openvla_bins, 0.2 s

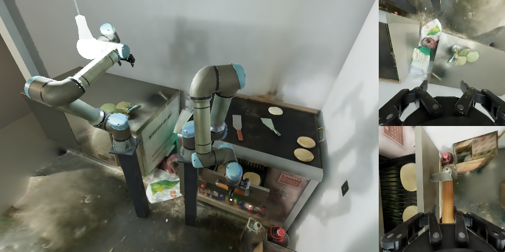R 253 374 1210, 14 54 83, -38 80 -46, 42. L -440 -428 1432, 8 40 91, -99 -10 13, 87. Camera 1116, 0 -78 -62

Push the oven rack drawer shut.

132 123 135 128 128 128 122 128 128 128 128 128 128 254
